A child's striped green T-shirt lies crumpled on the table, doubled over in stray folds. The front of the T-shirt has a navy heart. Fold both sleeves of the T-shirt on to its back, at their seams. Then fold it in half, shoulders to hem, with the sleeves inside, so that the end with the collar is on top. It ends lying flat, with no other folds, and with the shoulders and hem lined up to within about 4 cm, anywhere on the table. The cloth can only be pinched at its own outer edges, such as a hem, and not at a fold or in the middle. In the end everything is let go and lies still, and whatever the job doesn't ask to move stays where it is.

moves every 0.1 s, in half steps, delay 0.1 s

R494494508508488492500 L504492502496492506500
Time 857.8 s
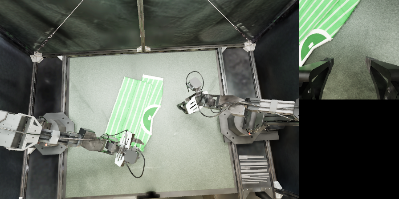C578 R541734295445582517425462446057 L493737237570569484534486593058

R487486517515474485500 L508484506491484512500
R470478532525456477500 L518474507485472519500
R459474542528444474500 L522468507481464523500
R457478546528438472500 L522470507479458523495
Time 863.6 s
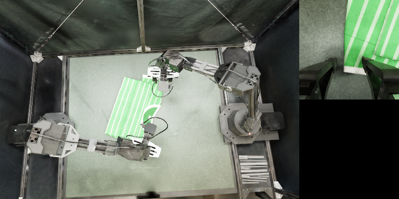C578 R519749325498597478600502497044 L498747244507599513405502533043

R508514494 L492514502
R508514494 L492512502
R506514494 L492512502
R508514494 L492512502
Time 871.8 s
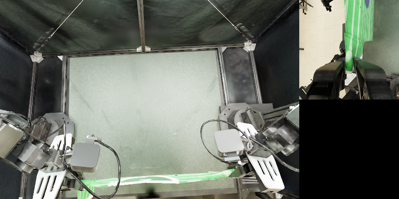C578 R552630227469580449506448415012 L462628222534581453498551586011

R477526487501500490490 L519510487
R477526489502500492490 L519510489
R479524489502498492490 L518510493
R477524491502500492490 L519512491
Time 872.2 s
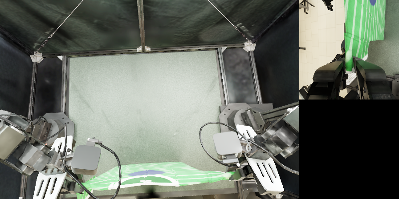C578 R552630226470580448505447416012 L462628221534581452498552585011

R478524493502500492490 L516510493
R484518495 L512506495
R488512497 L508504496
R492506498 L504502500
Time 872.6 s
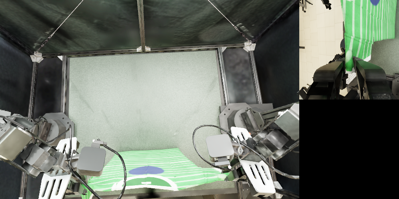C578 R550633225472581448504447415012 L464629220533581451498553585011

R498504500
hold
hold
hold
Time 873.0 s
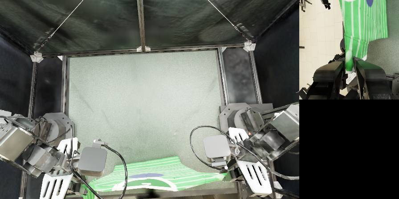C578 R549633225473581449503447415012 L464629220533581451498553585011

hold
hold
hold
hold
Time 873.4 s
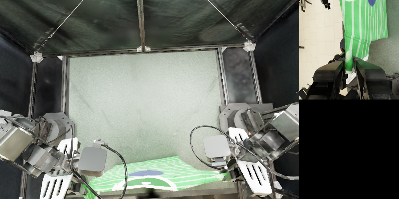C578 R549633225473581449503448415012 L464629220533581451498553585011

hold
hold
hold
hold
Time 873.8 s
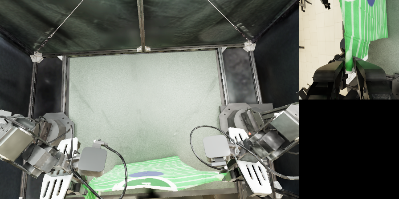C578 R549633225473581449503448415012 L464629220533581451498553585011

hold
hold
hold
hold
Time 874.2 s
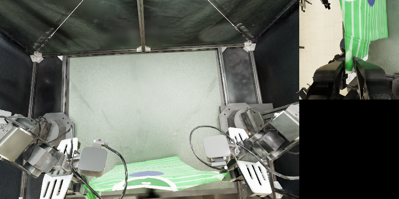C578 R549633225473581449503448415012 L464629220533581451498553585011

hold
hold
hold
hold
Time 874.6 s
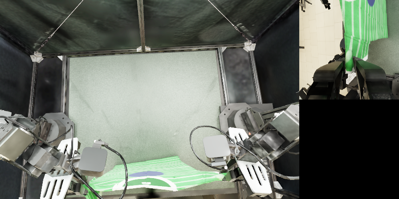C578 R549633225473581449503448415012 L464629220533581451498553585011

hold
hold
hold
hold
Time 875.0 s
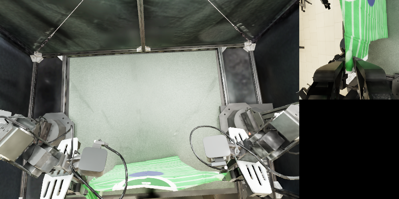C578 R549633225473581449503447415012 L464629220533581451498553585011

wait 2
R499518520 L499516520
R498532540 L498532540
R490554566 L498550568
R487566583498504502490 L499564582
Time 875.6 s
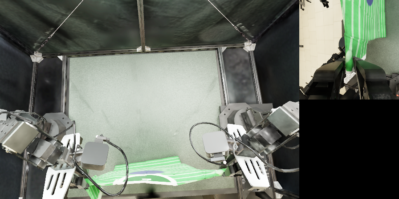C578 R550637229474582449505448415012 L464633224532581451499552585011

R488580595 L498578594498496498490
R488586599 L496586598
R490588608494504500490 L498588606494496500490
R489586614492504500490 L495586612492496500490
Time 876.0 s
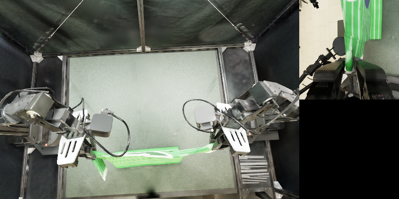C578 R549651246472581449505448415012 L464647241533581452499552586011

R489586618492504500490 L497588618492496500490
R491586616492502500490 L497586618492496500490
R489588616490502497490 L497586616492496500490
R489588616490504497490 L499590614490498501490
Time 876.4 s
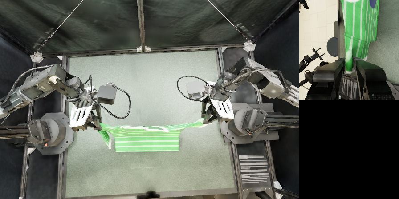C578 R547666267471580447505446416012 L463662263535579450499553585011

R489590616488504497490 L499592614488498501490
R489590614488504499490 L499592614488496501490
R489594614488502499490 L499596614488496501490
R491594614488502499490 L499596612488498499490
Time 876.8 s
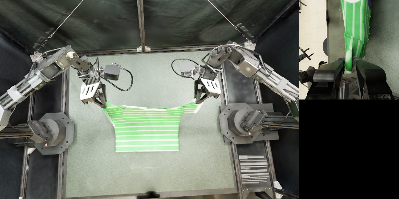C578 R546682287472577443504442419012 L463679284535577447498557582011

R491594612488504499490 L499596610488498499490
R493594612488504499490 L500596608486496499490
R491592614488502501490 L499596610488496497490
R491592616490502501490 L502594608488498497490
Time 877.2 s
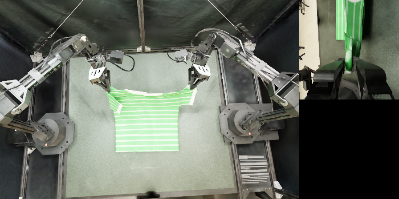C578 R545700306472573438503436423012 L462697303535574442498562578011

R491592614490502503490 L502594608488498495490
R491592612490504503490 L502594606488498495490
R491594612490504503490 L500594606488498497490
R493594612488502503490 L500596604488498497490
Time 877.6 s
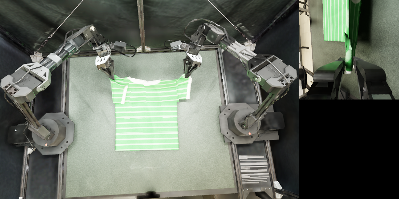C578 R544717324472568433502430428012 L462716323536569438497568574011

R494586602490502503490 L500586594488498495490
R497574590492502504490 L499576584490498495490
R495558576494500504490 L502558570492500496490
R496548566494500504490 L502546560494500496490
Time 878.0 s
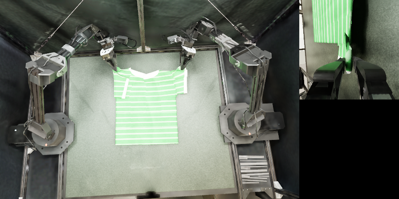C578 R542734340471564428501425433012 L461733338537564433496573568011

R497532552496500504490 L503530546496500496490
R499522542 L504520536
R500506528 L503504522
R499496516 L503494512
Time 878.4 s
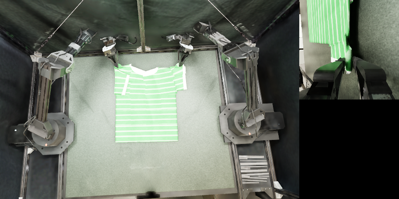C578 R542742347471561426501423436012 L461741346537562431497575566011

R501490512 L504486508
R501488510 L504484506
R501488510 L504484504
R501488512 L504486504
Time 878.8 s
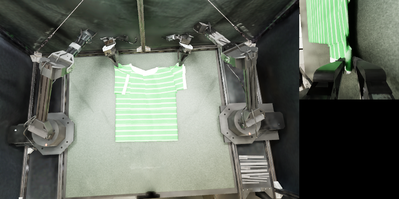C578 R542742348471561426501423436012 L461741346537562431497575566011

R500488508 L502488504
R502492506 L502488504
R500494502 L500492502
R500496502 L500494500
